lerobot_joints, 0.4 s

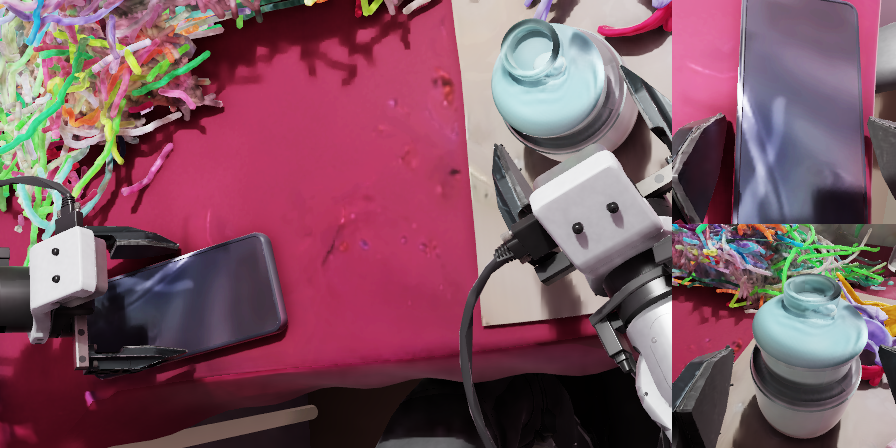R joints 18 -17 18 -35 8 16 4, 244 -75 96, 88 40 -27, 42 -91 1, 80. L joints -7 69 -15 31 -20 -20 -83, 166 262 21, -5 -66 -75, -96 -17 20, 80. Camera 128 -212 721, 10 42 -90, -7 -90 -43
{"right_j1.pos": 18.1, "right_j2.pos": -16.9, "right_j3.pos": 18.4, "right_j4.pos": -35.1, "right_j5.pos": 8.2, "right_j6.pos": 16.5, "right_j7.pos": 4.1, "right_grip.pos": 100, "left_j1.pos": -7.5, "left_j2.pos": 69.0, "left_j3.pos": -14.5, "left_j4.pos": 31.0, "left_j5.pos": -20.2, "left_j6.pos": -19.6, "left_j7.pos": -82.6, "left_grip.pos": 100}

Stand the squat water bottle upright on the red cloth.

{"right_j1.pos": 10.9, "right_j2.pos": -15.3, "right_j3.pos": 17.4, "right_j4.pos": -23.2, "right_j5.pos": 9.3, "right_j6.pos": 8.0, "right_j7.pos": 8.1, "right_grip.pos": 100, "left_j1.pos": 1.8, "left_j2.pos": 70.3, "left_j3.pos": -11.8, "left_j4.pos": 26.5, "left_j5.pos": -20.8, "left_j6.pos": -26.0, "left_j7.pos": -74.3, "left_grip.pos": 100}
